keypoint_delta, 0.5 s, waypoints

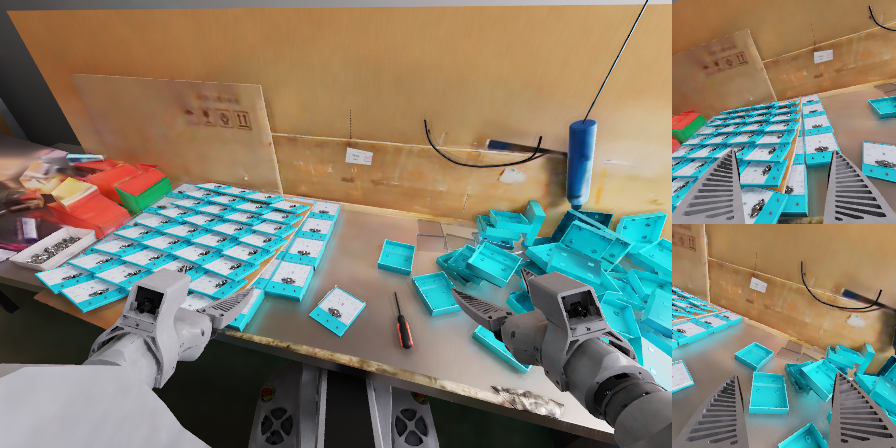R 286 383 340, 0 38 93, 95 -28 11, 119. L -219 383 344, 4 38 93, 95 27 -15, 119. Base. Camera 578, 0 59 81, 100 0 0

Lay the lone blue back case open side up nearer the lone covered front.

R504513525529499484411535495
